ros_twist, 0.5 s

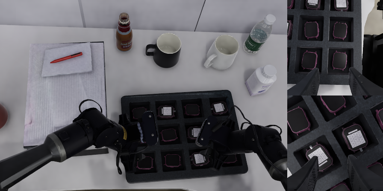R 218 -208 81, 17 32 -93, 91 -42 2, 41. L 193 -10 137, 5 -43 -90, -99 -15 1, 41. Camera -14 21 933, 41 -5 -91, 1 -100 6

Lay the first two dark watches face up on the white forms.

right_twist: {linear: {x: -0.018, y: 0.021, z: 0.005}, angular: {x: 0.00, y: 0.01, z: 0.39}}
right_gripper: {position: 0.041}
left_twist: {linear: {x: -0.030, y: -0.028, z: -0.058}, angular: {x: 0.12, y: 0.03, z: -0.11}}
left_gripper: {position: 0.041}
